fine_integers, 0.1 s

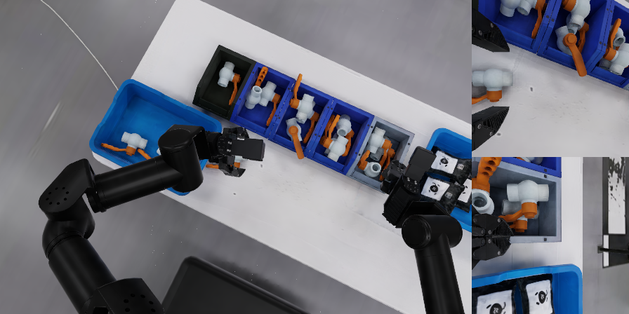R 621 -171 70, 58 1 -82, 2 -100 0, 3. L 458 224 84, 25 -32 -91, -93 -33 -14, 84. Camera 210 125 1410, 17 8 -98, 45 -89 0
62066,-17096,6993,-29898,-278,-9462,276,45836,22408,8413,23958,-17419,6085,8413

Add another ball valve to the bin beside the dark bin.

61932,-17129,6799,-29917,-297,-9418,0,45845,22455,8239,23948,-17444,6094,8121
